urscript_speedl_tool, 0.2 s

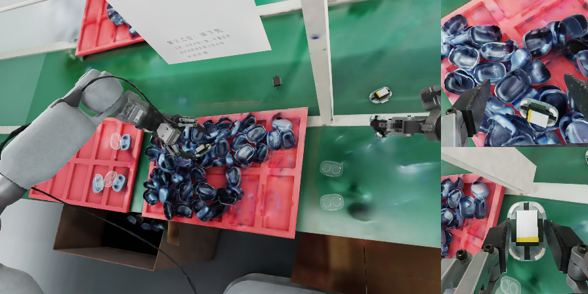R 120 702 243, -58 72 39, 81 58 13, 36. L -326 696 237, 46 86 -23, -60 11 -80, 71. Camera 861, -35 89 29, 93 36 0

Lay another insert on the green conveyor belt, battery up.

speedl(in_tool([0.066, 0.131, 0.034, -0.43, -0.04, -0.21]), a=5) # right
rq_move(192) # right
speedl(in_tool([-0.088, 0.022, -0.016, -0.39, -0.54, 0.24]), a=5) # left
rq_move(75) # left
